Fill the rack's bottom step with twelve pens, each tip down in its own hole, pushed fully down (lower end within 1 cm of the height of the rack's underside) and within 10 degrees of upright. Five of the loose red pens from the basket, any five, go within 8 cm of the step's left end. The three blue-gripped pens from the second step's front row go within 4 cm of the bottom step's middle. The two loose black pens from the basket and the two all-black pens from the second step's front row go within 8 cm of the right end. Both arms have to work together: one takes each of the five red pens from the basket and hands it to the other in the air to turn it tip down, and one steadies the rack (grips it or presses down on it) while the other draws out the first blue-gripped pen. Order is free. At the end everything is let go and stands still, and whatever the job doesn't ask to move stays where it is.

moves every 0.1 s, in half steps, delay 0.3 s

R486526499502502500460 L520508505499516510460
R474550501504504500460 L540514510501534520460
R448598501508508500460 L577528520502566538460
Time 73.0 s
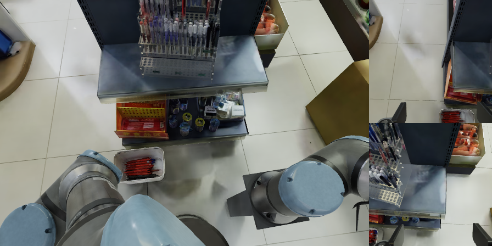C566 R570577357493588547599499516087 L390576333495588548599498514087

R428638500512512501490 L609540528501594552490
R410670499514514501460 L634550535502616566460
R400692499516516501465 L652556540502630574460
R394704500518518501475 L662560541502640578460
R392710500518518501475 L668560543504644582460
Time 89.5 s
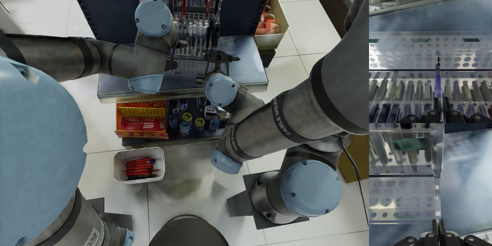C566 R526672373506574566600500491005 L486645387505582557400500509008

hold
hold
hold
hold
hold
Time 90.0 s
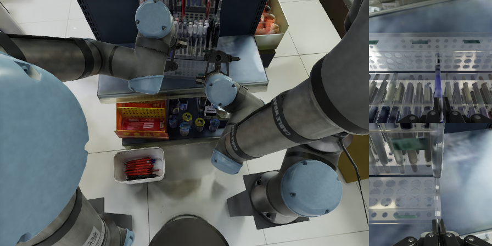C566 R526672373506574566600500491005 L486646387505582556400500509008

L500498500500500500514
L500496500500500500506
L500482494500500500506
L499468488500500500506
L501448486502508500500
L501436486502516500500
L506430498506538498500
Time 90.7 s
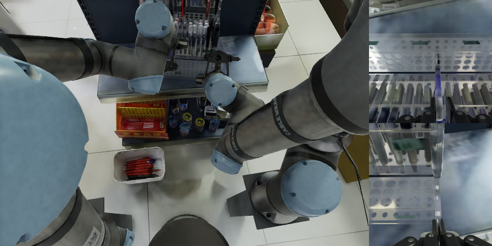C566 R526672373506574566600500491005 L486646387505583556400500509015

L507430510510558499500
L509438519510564497500
L509446521510566497500
L507462516508548498500
L503474512506532498500
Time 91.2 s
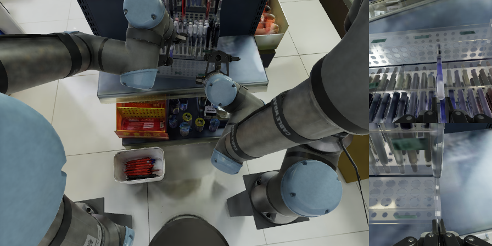C566 R526672373506574566600500491005 L487637386513582556402500522014

L502484508504518498500
L500490506504508500500
L500494504
L498494502
L498496502
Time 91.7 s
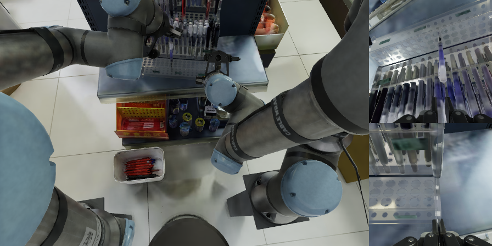C566 R526672373506574566600500491005 L488632388527580554410500544014

L498496502
hold
hold
hold
hold
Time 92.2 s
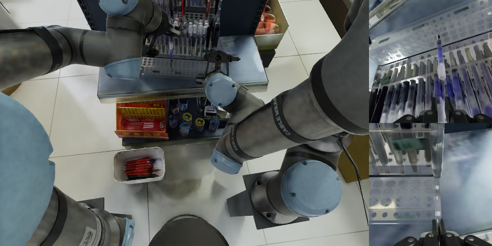C566 R526672373506574566600500491005 L488631388527579555411499545014

L506502506
L511502513
L515502519
L517502521
L517502521
L515502521
L511504515
L507504510
